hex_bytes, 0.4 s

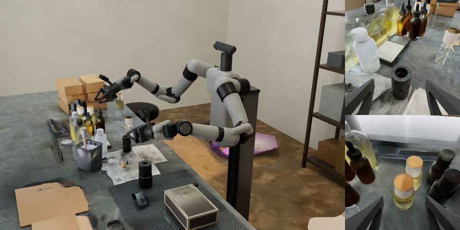R -405 633 1971, -74 46 -49, -55 1 83, 54. L -172 651 1555, -76 26 60, 62 1 78, 64. Base. Camera 758, 0 34 94, 100 0 0

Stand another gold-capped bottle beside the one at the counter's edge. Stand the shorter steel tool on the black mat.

7BD81C9387D57FF7FB6617228269387F67E07F3496800800800
